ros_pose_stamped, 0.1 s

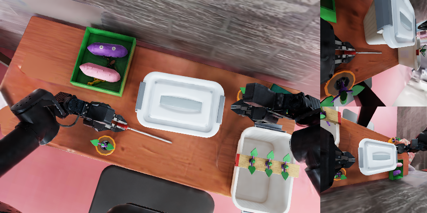R 409 -146 156, -4 57 -82, 100 6 -1, 0. L 281 185 19, -3 -68 -73, -100 5 0, 14. Camera 203 27 1049, 17 5 -99, 27 -96 0
right_pose: {position: {x: 0.4088, y: -0.1464, z: 0.1557}, orientation: {x: -0.657, y: -0.693, z: -0.204, w: 0.219}}
right_gripper: {position: 0.0000}
left_pose: {position: {x: 0.2807, y: 0.1853, z: 0.0192}, orientation: {x: 0.641, y: -0.674, z: 0.254, w: 0.265}}
left_gripper: {position: 0.0138}

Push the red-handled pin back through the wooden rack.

right_pose: {position: {x: 0.4086, y: -0.1463, z: 0.1556}, orientation: {x: -0.657, y: -0.692, z: -0.204, w: 0.219}}
left_pose: {position: {x: 0.2796, y: 0.1852, z: 0.0406}, orientation: {x: 0.641, y: -0.674, z: 0.253, w: 0.266}}
left_gripper: {position: 0.0000}
